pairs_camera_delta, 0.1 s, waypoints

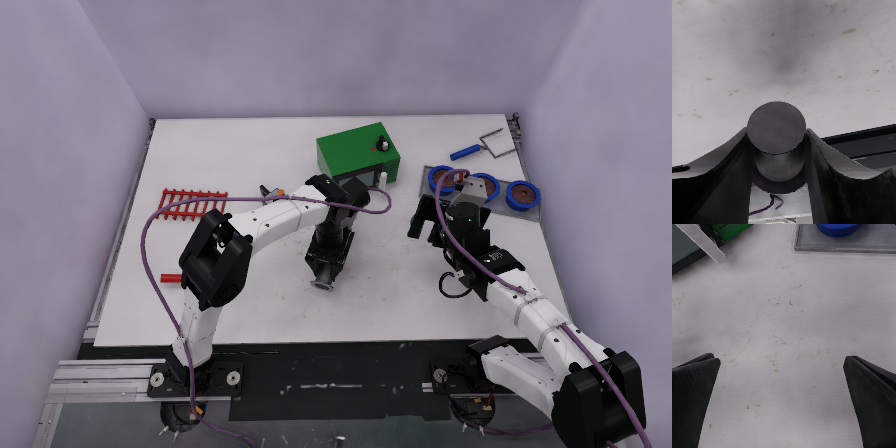R 226 -1 928, -3 -47 88, 97 20 13, 92. L -21 111 950, 3 56 83, 96 23 -18, 37. Camera 941, 0 -51 -86

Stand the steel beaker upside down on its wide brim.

R: position x=+0 y=+0 z=+0 | L: position x=+28 y=-27 z=-11 rotation rx=+28.5 ry=+17.2 rz=-2.7 grip=-37
